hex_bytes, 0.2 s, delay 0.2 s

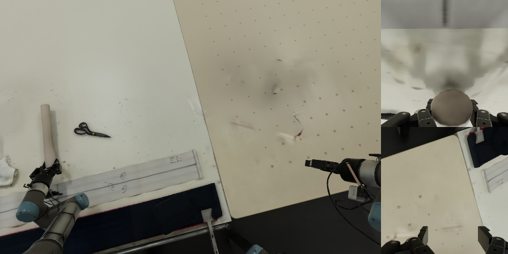R 480 803 110, -35 91 24, -91 -38 13, 75. L -687 1152 167, -19 62 76, -97 -1 -23, 51. Camera 1175, 3 95 30, 100 -3 0

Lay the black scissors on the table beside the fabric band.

80080080080080080027F7FA8007FE80080080022F
